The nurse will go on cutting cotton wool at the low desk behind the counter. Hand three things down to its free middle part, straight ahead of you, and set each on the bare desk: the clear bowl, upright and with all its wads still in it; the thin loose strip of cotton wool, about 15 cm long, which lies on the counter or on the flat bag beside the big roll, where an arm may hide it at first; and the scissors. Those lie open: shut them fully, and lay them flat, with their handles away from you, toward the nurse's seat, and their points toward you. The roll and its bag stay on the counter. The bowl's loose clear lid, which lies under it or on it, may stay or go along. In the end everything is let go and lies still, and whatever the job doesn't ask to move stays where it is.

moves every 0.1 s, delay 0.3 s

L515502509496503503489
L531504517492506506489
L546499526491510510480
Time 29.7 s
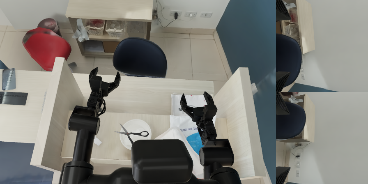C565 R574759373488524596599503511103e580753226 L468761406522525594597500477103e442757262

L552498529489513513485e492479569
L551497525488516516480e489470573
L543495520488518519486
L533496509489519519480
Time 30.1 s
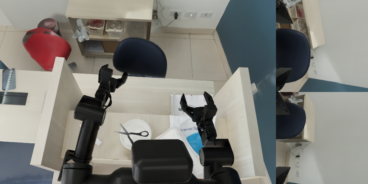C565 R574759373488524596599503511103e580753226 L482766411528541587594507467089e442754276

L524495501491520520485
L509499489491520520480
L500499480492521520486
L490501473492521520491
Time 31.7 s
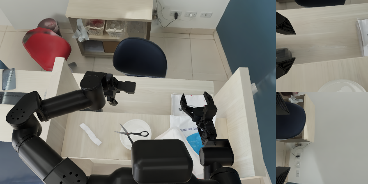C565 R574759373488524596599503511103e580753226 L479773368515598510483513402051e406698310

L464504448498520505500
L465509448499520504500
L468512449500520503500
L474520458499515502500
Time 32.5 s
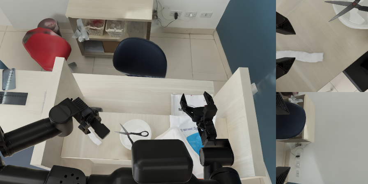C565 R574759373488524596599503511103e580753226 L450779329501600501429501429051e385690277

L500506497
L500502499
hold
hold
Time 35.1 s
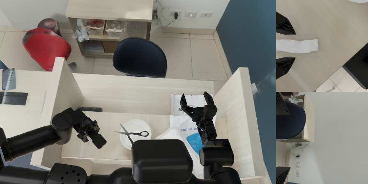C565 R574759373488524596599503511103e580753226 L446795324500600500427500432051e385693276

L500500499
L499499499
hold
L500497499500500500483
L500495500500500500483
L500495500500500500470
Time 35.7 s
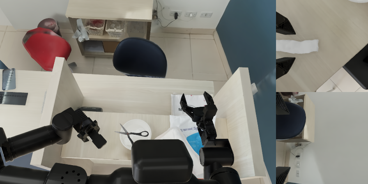C565 R574759373488524596599503511103e580753226 L446795324500600500427500432051e385693276

L500496501500500500477
L501497501500500500468
L501498501500500500477
L501498501500500500485
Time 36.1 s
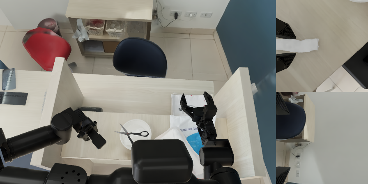C565 R574759373488524596599503511103e580753226 L446794324499600500427499432028e385693275

L501498501501500500485
L501498501501500500485
hold
hold
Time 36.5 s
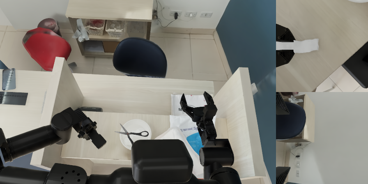C565 R574759373488524596599503511103e580753226 L446794324499600500427499432016e385693275

L500495501
L500490501
L500483501
L500479500
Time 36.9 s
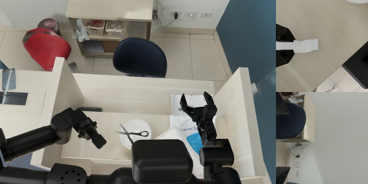C565 R574759373488524596599503511103e580753226 L446793324499600500427500432016e385692275

L500480501
L500483501
L500491501
L500497501
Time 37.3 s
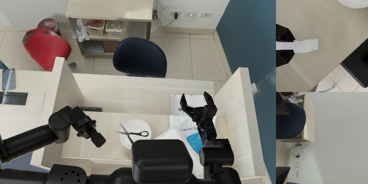C565 R574759373488524596599503511103e580753226 L446787324499600500427499432016e384691273

hold
hold
hold
hold
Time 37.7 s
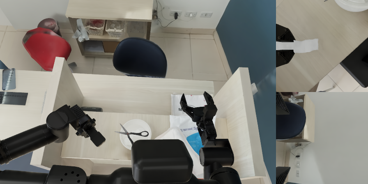C565 R574759373488524596599503511103e580753226 L446783324499600500427500432016e384690271

L502483507500494495490
L505467515501489491490
L504464530503482488490
L505468534503477485490
L504474537501476485490
L504478536500476485490
L510485537498476486490
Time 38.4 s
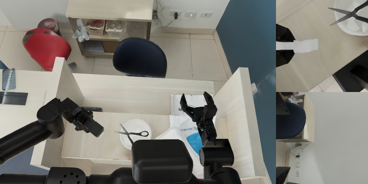C565 R574759373488524596599503511103e580753226 L450772330515599501442509419016e383687269

L513490537496476487490
L521498538495476489490
L524504539495475490490
L530511537494476492490
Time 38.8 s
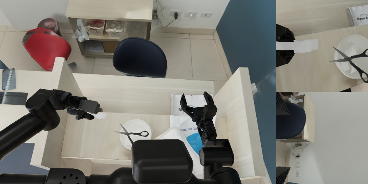C565 R574759373488524596599503511103e580753226 L454764344535594506478515404016e384686271

L531516536492476493490
L536521535492477494490
L537524535492477496490
L539528532492478496490
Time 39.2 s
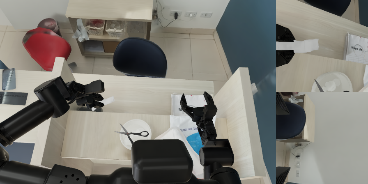C565 R574759373488524596599503511103e580753226 L464766360544589514518506402016e388689285

L540530532492478496490
L537536528491477497490
L537538527491477497490
L535542523491477497490
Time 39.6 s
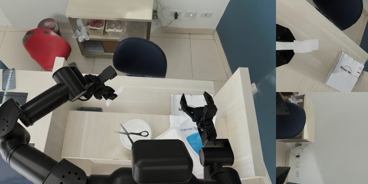C565 R574759373488524596599503511103e580753226 L478775374544588520551495414016e400697302

L533546519491477498490
L528552513490477499490
L525556508489477500490
L516561500490479503490
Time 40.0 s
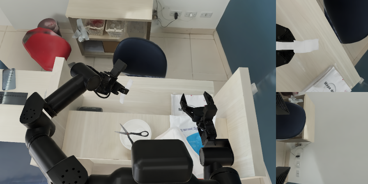C565 R574759373488524596599503511103e580753226 L490787385539589524574485434016e414708313

L512563493490481504490
L508566486491483504490
L506565484493485504490e540528492
L504561482494489504490
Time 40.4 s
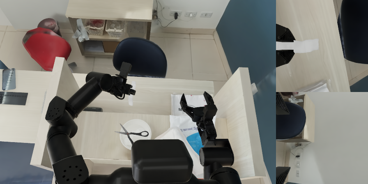C565 R574759373488524596599503511103e580753226 L498808391529592525592481465016e432720317

L506556480495492502490
L504545483497495502490
L501539483498497502490
L501528487
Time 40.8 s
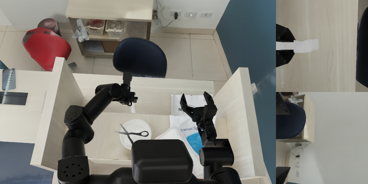C565 R574759373488524596599503511103e580753226 L499834387518596522598484489016e448731314

L501520488
L500512493
L500508494
L500504496499501500521
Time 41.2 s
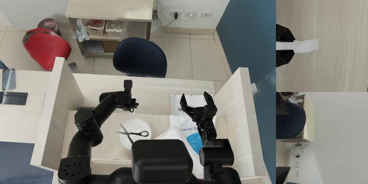C565 R574759373488524596599503511103e580753226 L500847383516596522599485493016e457733313

L500503496499501500521
L499502498500500501518
L500501499500500501508
L500502498
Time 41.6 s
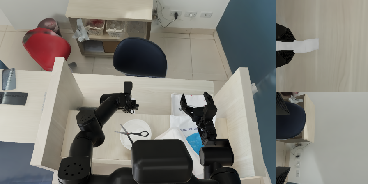C565 R574759373488524596599503511103e580753226 L500849381516596521599485493023e458734312

L500502498
hold
hold
hold
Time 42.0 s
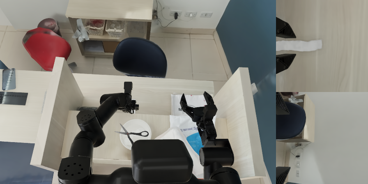C565 R574759373488524596599503511103e580753226 L500850381516597521599485493035e458734312

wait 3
L500481503500503501500
L501462506500505501500
L502445511502512502500
L501437510502518504500
L504435509502523504506
L503438508503525504506
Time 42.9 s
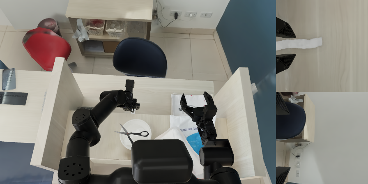C565 R574759373488524596599503511103e580753226 L500843380515597519599487489035e454733313

L503442505503527505511
L503445504502528506509
L504446502502528505512
L504446500503528505509
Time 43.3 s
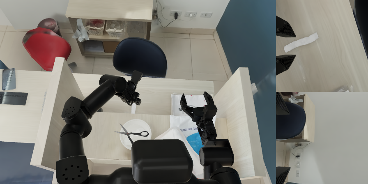C565 R574759373488524596599503511103e580753226 L502820381514598515591493458039e445724319

L502448493503529505512
L501450489502529504508
L498453482502529504511
L496454476503529504508
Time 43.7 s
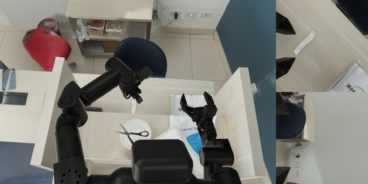C565 R574759373488524596599503511103e580753226 L504798378513599510563500422053e443707326

L495460466502528503506e475450497
L493464459502526502500e474452493
L489469453502524502500
L490473450502524502500
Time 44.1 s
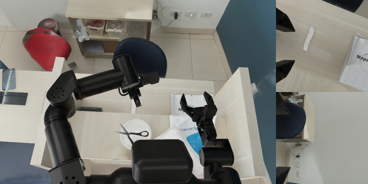C565 R574759373488524596599503511103e580753226 L504781368512599505525502403064e436691328

L491479446502524503500
L491483445502524503500
L491492447500525505500
L489499451500525507500
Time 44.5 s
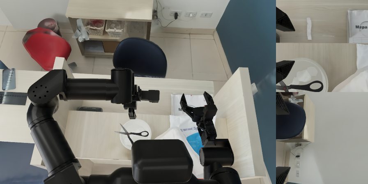C565 R574759373488524596599503511103e580753226 L501770347511599503489504401065e427677325

L491513462500519507500
L494523472499514505500
L497526484498508503500
L498523490498503502500
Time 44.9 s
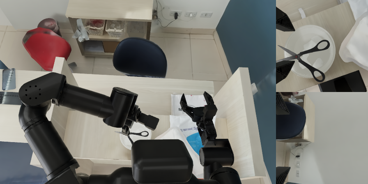C565 R574759373488524596599503511103e580753226 L497768327504600501457503410065e425670323

L499513496
L499505497
hold
hold
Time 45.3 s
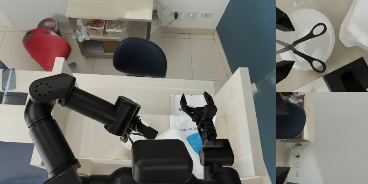C565 R574759373488524596599503511103e580753226 L495776322500600500448500415065e428672325

hold
L499503500500501499493
L498505500500501499493
L496506499500500500491
L498506500500500500494
L499505499
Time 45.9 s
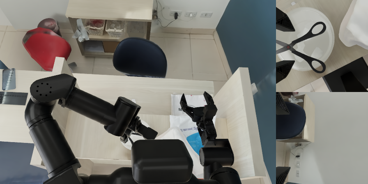C565 R574759373488524596599503511103e580753226 L495777322501600500447500415064e428673325

L499504499
L500504500
L500505500
L500505500
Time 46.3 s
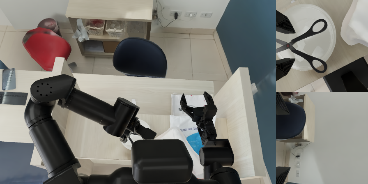C565 R574759373488524596599503511103e580753226 L494780322501600500447500415056e427674325

L500505499
L500505499
L500506499
L500500500
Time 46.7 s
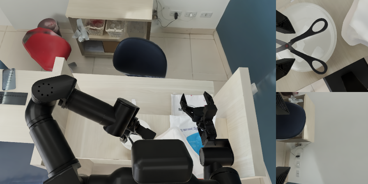C565 R574759373488524596599503511103e580753226 L494781322501600500447500415056e427675325

L500500500
L500500500
L500499500
L499498500
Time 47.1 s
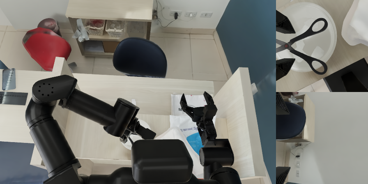C565 R574759373488524596599503511103e580753226 L494782322501600500447500415056e428675325

L499498499
L499498499
hold
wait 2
L500497500500500500483
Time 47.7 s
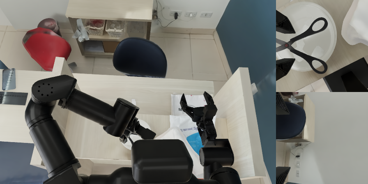C565 R574759373488524596599503511103e580753226 L494782322501600500447500415056e427675325

L500495500500499501483
L500495501500499501474
L502497501501500500482
L502498501501501500476
L502498500500501500482
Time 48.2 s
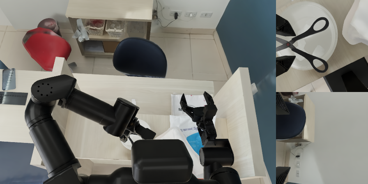C565 R574759373488524596599503511103e580753226 L493781321500600500448499415041e427674325

L501499500500500500475
L501500500500500499481
L501500500500500499482
L500500500500500500482
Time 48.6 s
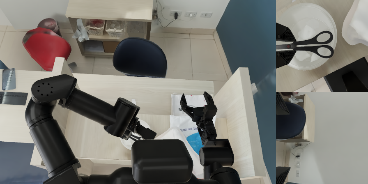C565 R574759373488524596599503511103e580753226 L494780322499600500448500415019e428674325

hold
hold
L500499499
L500496499
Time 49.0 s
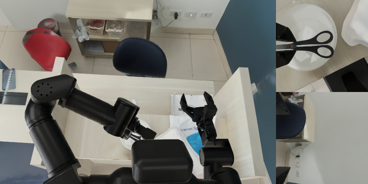C565 R574759373488524596599503511103e580753226 L494780322500600500448500415019e428674325

L500493500
L500487502
L500483502
L501484503
L501486502
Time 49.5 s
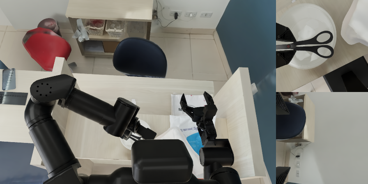C565 R574759373488524596599503511103e580753226 L494778321500600500448499415019e427673325

L500492502
L500496502
hold
hold
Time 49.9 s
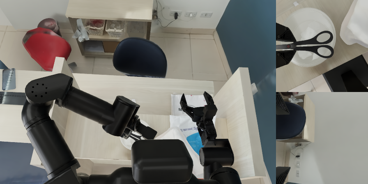C565 R574759373488524596599503511103e580753226 L494773321500600500448500415019e426670324

hold
L499490515500493499490
L498481529500485499490
L496489547501477498490
L495501552501474498490
L493512551500471498490
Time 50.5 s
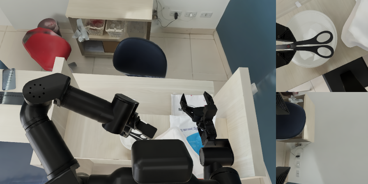C565 R574759373488524596599503511103e580753226 L493772322500600499450499413019e426669323

L495517549500472498490
L495521547499472498490
L496523545499472498490
L497527544500472497490e516521508
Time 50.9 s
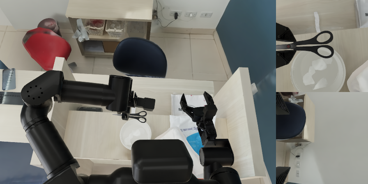C565 R574759373488524596599503511103e580753226 L491770346502600502489502401019e425674323

L498529542500472497490e518519508
L494531542500472498490
L496535538500472497490
L496541531500471496490
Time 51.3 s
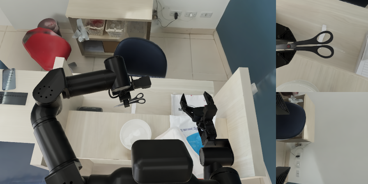C565 R574759373488524596599503511103e580753226 L490779365505600504529502404019e430684326

L496545525500471496490
L495550516500472496490
L495553510500473495490
L492559502499473495490
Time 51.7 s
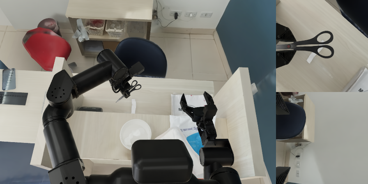C565 R574759373488524596599503511103e580753226 L489790380507599508561502421019e436693328

L491561498499473495490
L492564492499476495490
L493566489499478496490
L495563484498484497490
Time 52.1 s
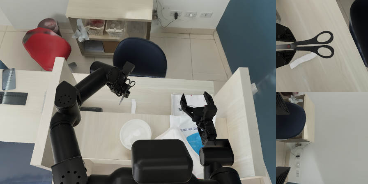C565 R574759373488524596599503511103e580753226 L486812388510598515590498456018e440709325

L498558482498488497490
L499547484499492498490
L498541483499496500490
L499529487
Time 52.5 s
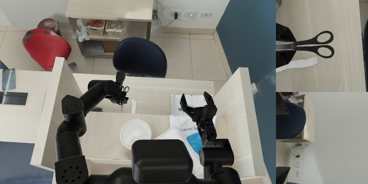C565 R574759373488524596599503511103e580753226 L483836386512598518598492482018e444723319

L500520490
L501511494
L500507496
L500504497499500500522
